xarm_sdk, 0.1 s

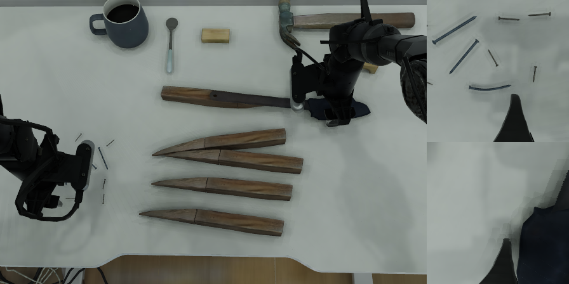R 440 -204 22, 0 -2 -100, 100 9 0, 67. L 259 307 56, 0 0 -100, -100 6 0, 49. Camera -5 0 842, 41 3 -91, 0 -100 -3
right.set_servo_cartesian([439.6, -203.6, 21.9, -179.7, 1.1, 95.4])
right.set_gripper_position(569)
left.set_servo_cartesian([258.5, 306.9, 55.8, -179.8, -0.1, -93.3])
left.set_gripper_position(414)

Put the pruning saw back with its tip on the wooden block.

right.set_gripper_position(591)
left.set_servo_cartesian([258.5, 307.1, 55.7, -179.8, -0.1, -93.3])
